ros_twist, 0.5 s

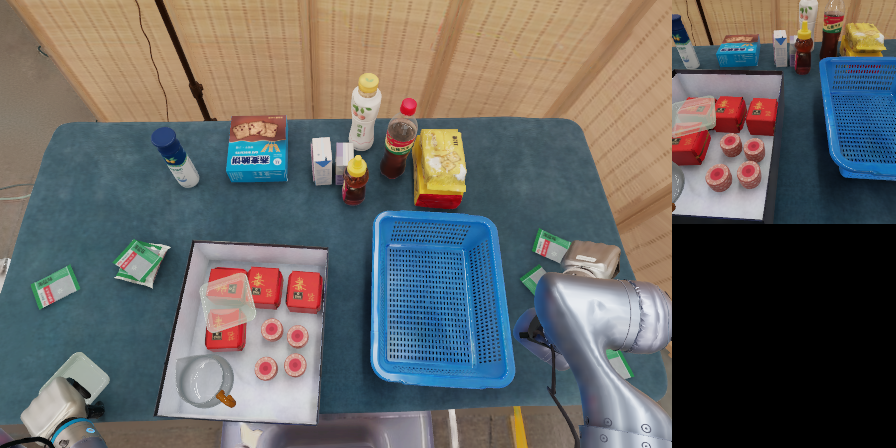R 363 -555 70, -11 -13 -99, 83 -55 -2, 54, tips -20 85 121, -36 131 136, -34 80 85, -48 80 71, -62 79 58. L 259 420 10, 11 -9 -99, 66 75 0, 19, tips -8 93 113, 8 115 139, 19 78 94, 34 77 79, 51 79 68. Camera 199 -22 831, 41 -7 -91, -12 -99 2

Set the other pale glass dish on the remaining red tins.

right_twist: {linear: {x: 0.000, y: 0.000, z: 0.000}, angular: {x: 0.00, y: 0.00, z: 0.00}}
right_gripper: {position: 0.058}
right_thumb: {thumb_x: 0.000, thumb_y: 0.000, thumb_z: 0.000}
right_index: {index_x: 0.000, index_y: 0.000, index_z: 0.000}
right_middle: {middle_x: 0.000, middle_y: 0.000, middle_z: 0.000}
right_ring: {ring_x: 0.000, ring_y: 0.000, ring_z: 0.000}
right_little: {little_x: 0.000, little_y: 0.000, little_z: 0.000}
left_twist: {linear: {x: 0.002, y: 0.001, z: 0.001}, angular: {x: 0.00, y: -0.01, z: 0.00}}
left_gripper: {position: 0.000}
left_thumb: {thumb_x: -0.001, thumb_y: 0.002, thumb_z: -0.008}
left_index: {index_x: 0.000, index_y: -0.009, index_z: -0.004}
left_middle: {middle_x: 0.000, middle_y: 0.000, middle_z: 0.000}
left_ring: {ring_x: 0.000, ring_y: 0.000, ring_z: 0.000}
left_little: {little_x: 0.000, little_y: 0.000, little_z: 0.000}
